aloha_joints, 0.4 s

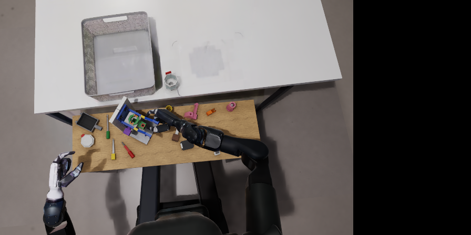R joints -47 -21 71 11 32 9 -18, 436 71 34, -13 99 -3, 99 13 3, 27, tips -55 89 160, -59 137 172, -48 91 112, -66 101 104, -85 106 97. L joints 13 31 19 -16 -27 -9 -20, 320 308 183, 40 -91 8, 84 40 35, 37, tips -5 91 163, -6 153 170, 13 109 112, 26 107 111, 47 108 113. Camera 208 -24 1061, 22 -3 -97, -16 -99 -1
[0.235, 0.539, 0.326, -0.280, -0.475, -0.154, -0.341, 0.40, -0.005, 0.091, 0.163, -0.006, 0.153, 0.170, 0.013, 0.109, 0.112, 0.026, 0.107, 0.111, 0.047, 0.108, 0.113, -0.820, -0.367, 1.236, 0.195, 0.563, 0.159, -0.310, 0.29, -0.055, 0.089, 0.160, -0.059, 0.137, 0.172, -0.048, 0.091, 0.112, -0.066, 0.101, 0.104, -0.085, 0.106, 0.097]

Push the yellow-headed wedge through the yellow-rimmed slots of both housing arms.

[0.244, 0.555, 0.372, -0.231, -0.342, -0.161, -0.377, 0.36, -0.005, 0.091, 0.163, -0.006, 0.152, 0.170, 0.013, 0.109, 0.112, 0.026, 0.107, 0.111, 0.047, 0.108, 0.113, -0.766, -0.518, 1.150, 0.107, 0.657, 0.061, -0.261, 0.36, -0.054, 0.090, 0.160, -0.059, 0.136, 0.172, -0.048, 0.091, 0.112, -0.066, 0.101, 0.104, -0.085, 0.106, 0.097]
